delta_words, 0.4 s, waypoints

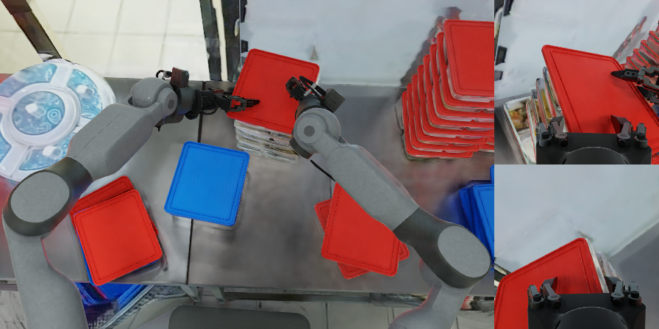R 153 980 668, 1 61 79, 80 47 -38, 72. L 3 982 632, 75 54 39, 65 -48 -59, 72. Camera 1261, 0 91 41, 100 0 0

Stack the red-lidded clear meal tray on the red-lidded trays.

R left 17 up 5 near 1 ccw 1 tipleft 1 close 18 L right 13 up 5 near 1 tipaway 0 close 19
